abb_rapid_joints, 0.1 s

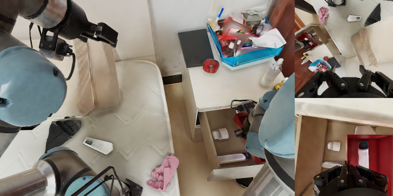R joints 82 -65 135 -161 -90 140, 427 -173 -89, 1 0 -100, 54 -84 1, 3. L joints 73 -126 111 -102 -82 -15, 374 316 414, 47 1 -88, 0 100 1, 87. Camera 66 5 752, 43 31 -85, 35 -92 -16
T_ROB_R: MoveAbsJ [82.2,-64.5,135.3,-161.0,-89.9,139.8], vmax, fine, tool0;
T_ROB_R: g_MoveTo 3.0;
T_ROB_L: MoveAbsJ [73.2,-125.6,111.0,-102.0,-81.6,-14.8], vmax, fine, tool0;
T_ROB_L: g_MoveTo 87.3;

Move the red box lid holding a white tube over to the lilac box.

T_ROB_R: MoveAbsJ [81.4,-63.9,135.1,-161.4,-90.0,142.6], vmax, fine, tool0;
T_ROB_R: g_MoveTo 0.5;
